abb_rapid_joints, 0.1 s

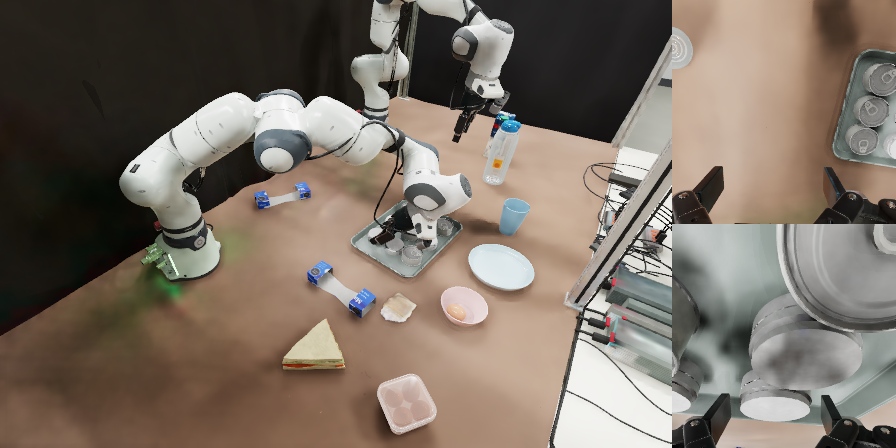R joints 28 56 15 -73 8 93 28, 394 -99 25, -66 -10 -75, 15 -99 0, 79. L joints -44 5 18 -114 -4 113 -28, 479 274 255, -12 0 -99, 5 -100 0, 87. Camera 807 -897 801, -46 62 -64, 81 59 0
T_ROB_R: MoveAbsJ [27.6,56.1,15.0,-72.9,7.9,92.8,27.5], vmax, fine, tool0;
T_ROB_R: g_MoveTo 79.4;
T_ROB_L: MoveAbsJ [-44.4,4.9,17.6,-114.4,-4.3,112.9,-27.7], vmax, fine, tool0;
T_ROB_L: g_MoveTo 87.1;

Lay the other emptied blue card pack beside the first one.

T_ROB_R: MoveAbsJ [27.4,53.3,15.2,-74.7,8.2,92.1,27.8], vmax, fine, tool0;
T_ROB_L: g_MoveTo 87.6;
